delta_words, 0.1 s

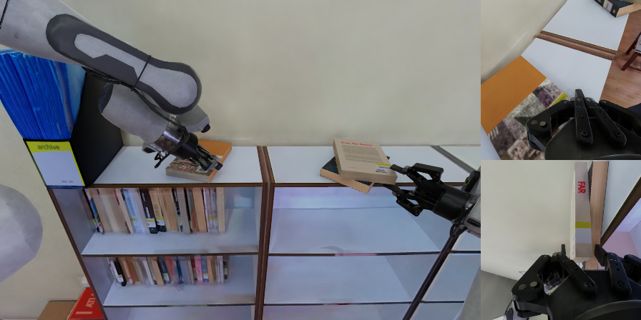R 405 381 577, -66 -4 75, -2 100 4, 54. L -62 392 645, 61 70 37, 45 8 -89, 0. Camera 715, 0 50 87, 100 -1 0

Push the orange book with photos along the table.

R right 25 down 10 near 40 tipnear 2 tipright 2 open 1 L right 16 up 37 near 7 tipright 1
